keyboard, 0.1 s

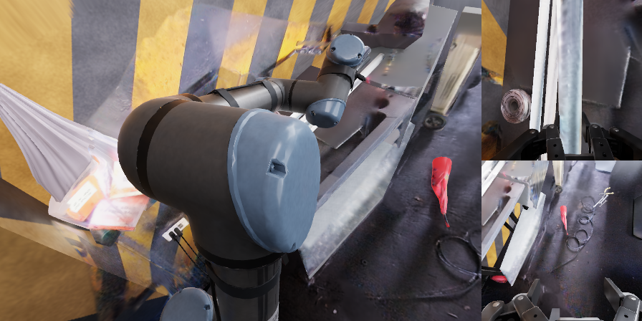R 430 340 102, 25 89 39, 87 -3 -49, 88. L 114 594 642, -13 91 40, 71 37 -60, 31. Camera 736, -19 76 62, 97 24 0

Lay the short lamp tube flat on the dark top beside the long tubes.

L> a2 f5 s3 k1 x31
